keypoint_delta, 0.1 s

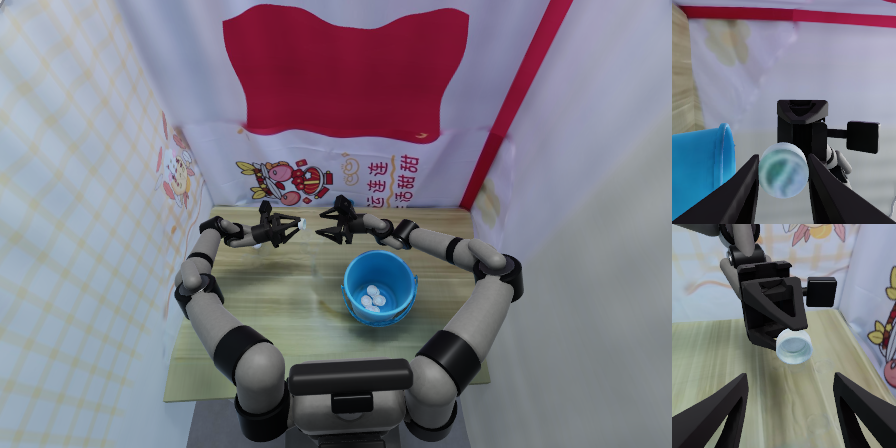R -46 900 585, -94 29 18, 18 -2 98, 55. L -118 926 604, 96 -13 23, -14 -99 3, 31. Camera 1179, 0 84 54, 100 1 0

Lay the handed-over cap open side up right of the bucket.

R491492513499498486496500496 L518495496492484498498461497
